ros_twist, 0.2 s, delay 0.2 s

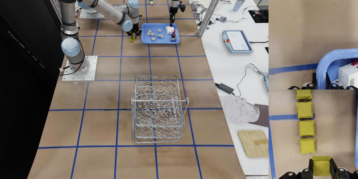R 423 -86 56, 0 0 -100, 100 -3 0, 30. L 775 122 20, -1 -26 -96, -2 -96 26, 16. Camera 430 -1127 988, 0 49 -87, 100 0 -1

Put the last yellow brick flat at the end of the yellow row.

right_twist: {linear: {x: 0.003, y: 0.000, z: 0.001}, angular: {x: 0.00, y: -0.01, z: -0.01}}
right_gripper: {position: 0.017}
left_twist: {linear: {x: 0.000, y: 0.000, z: 0.000}, angular: {x: 0.00, y: 0.00, z: 0.00}}
left_gripper: {position: 0.000}
